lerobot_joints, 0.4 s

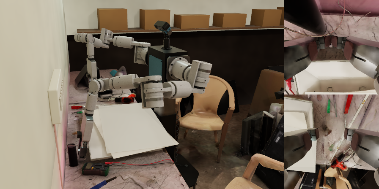R joints 5 49 16 -85 93 110 43, 451 -383 149, 0 -1 -100, -1 -100 1, 101. L joints -13 69 23 -75 -97 65 -46, 688 297 7, 24 -3 -97, -14 -99 0, 15. Torso joints 169. Base. Camera 853 1628 876, -36 -87 -34, -92 38 0
{"right_j1.pos": 5.4, "right_j2.pos": 48.8, "right_j3.pos": 16.4, "right_j4.pos": -85.2, "right_j5.pos": 92.6, "right_j6.pos": 110.3, "right_j7.pos": 43.4, "right_grip.pos": 100, "left_j1.pos": -12.6, "left_j2.pos": 69.4, "left_j3.pos": 23.1, "left_j4.pos": -74.6, "left_j5.pos": -96.9, "left_j6.pos": 65.4, "left_j7.pos": -46.2, "left_grip.pos": 15, "t1.pos": 169.2, "forward.pos": 0.0, "left.pos": 0.0, "turn_left.pos": 0.0}

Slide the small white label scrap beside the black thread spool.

{"right_j1.pos": 5.4, "right_j2.pos": 48.8, "right_j3.pos": 16.4, "right_j4.pos": -85.2, "right_j5.pos": 92.6, "right_j6.pos": 110.3, "right_j7.pos": 43.4, "right_grip.pos": 100, "left_j1.pos": -14.5, "left_j2.pos": 68.8, "left_j3.pos": 22.4, "left_j4.pos": -76.0, "left_j5.pos": -97.8, "left_j6.pos": 67.3, "left_j7.pos": -46.6, "left_grip.pos": 15, "t1.pos": 169.2, "forward.pos": 0.0, "left.pos": 0.0, "turn_left.pos": 0.0}
